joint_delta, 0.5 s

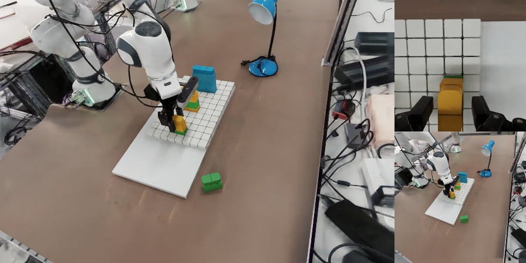R joints -8 10 -7 -137 3 148 -16, 491 -129 90, 2 0 -100, 0 -100 0, 51. Camera 857 -626 722, -33 57 -75, 92 37 -12

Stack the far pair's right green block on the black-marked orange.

R490455492598484350448511
